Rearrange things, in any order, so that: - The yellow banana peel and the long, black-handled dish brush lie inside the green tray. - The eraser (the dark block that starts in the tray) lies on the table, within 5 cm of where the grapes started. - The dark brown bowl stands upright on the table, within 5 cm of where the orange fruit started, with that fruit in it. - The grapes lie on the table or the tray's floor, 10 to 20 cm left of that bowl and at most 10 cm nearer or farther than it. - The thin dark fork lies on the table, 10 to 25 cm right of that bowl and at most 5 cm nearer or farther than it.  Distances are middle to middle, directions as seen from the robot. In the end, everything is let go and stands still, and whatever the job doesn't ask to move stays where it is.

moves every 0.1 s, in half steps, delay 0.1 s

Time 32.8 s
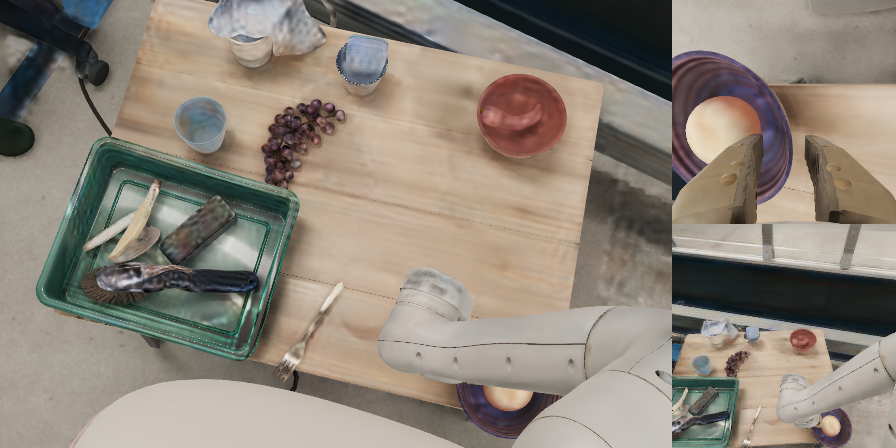C573 R550816288530595497592470474029e557667256

R500500500500500500479
R500498500500500500493
R498498501500500500494
R498498501500500500494
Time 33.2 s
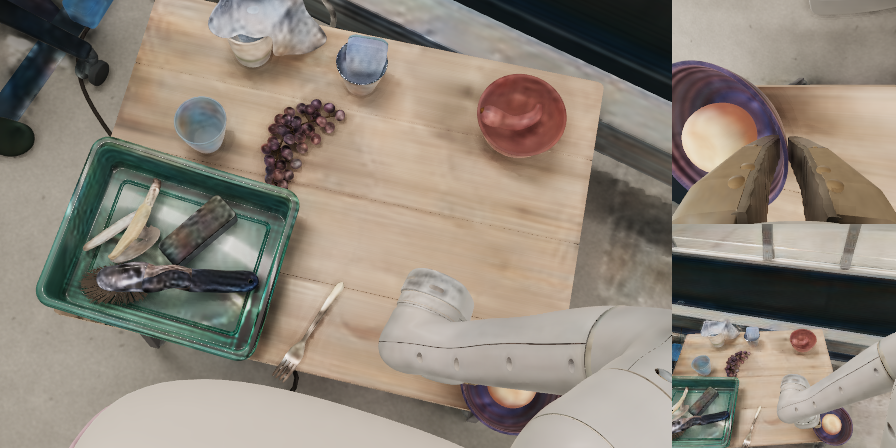C573 R551816288530595496592470473007e557667256

R500488500
R500476500
R501462502
R501454504
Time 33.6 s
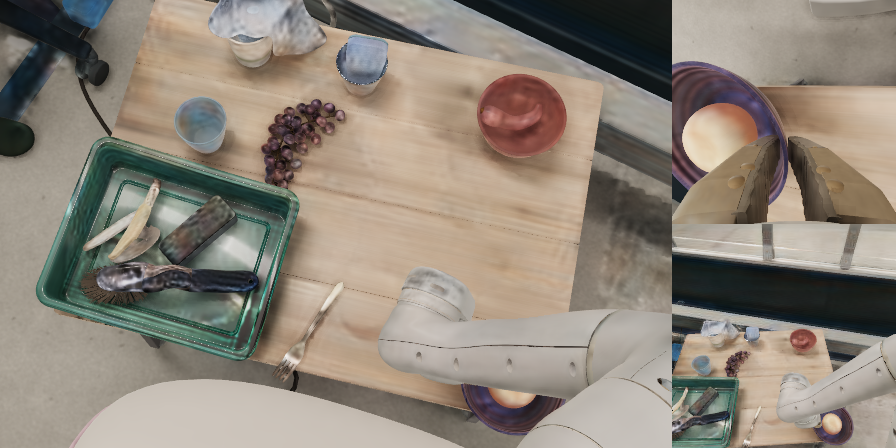C573 R550813287530595496592470474006e557666254

R501456504
R501462504
R501478504
R501492502
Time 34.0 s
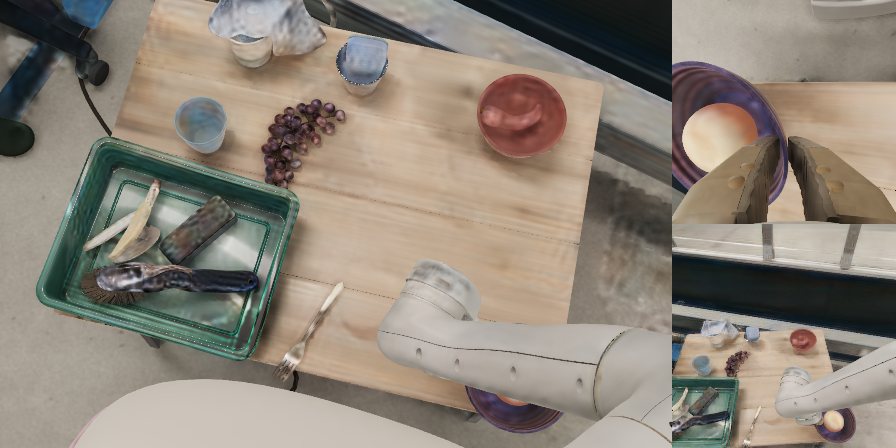C573 R550806288530595496592470474006e556662247

hold
hold
R496480501
R493462504
R464468519
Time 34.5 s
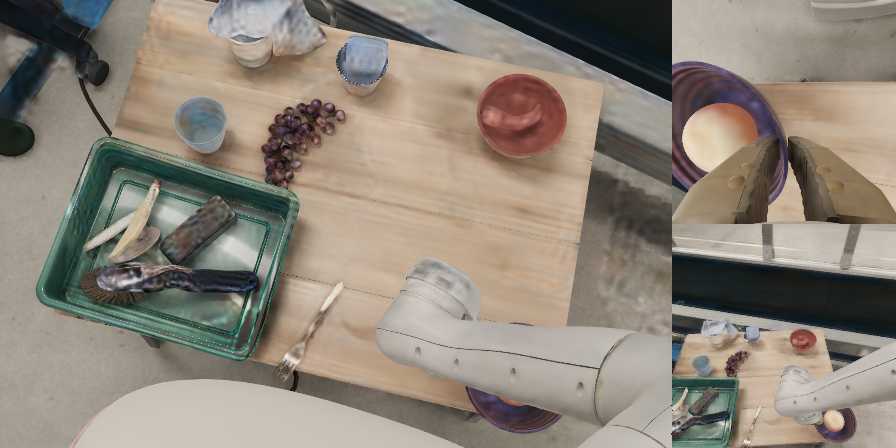C573 R550803288530595496592470474006e556661246

R436480529502502499494
R417498535501502502494
R415510536
R416516533498502501494
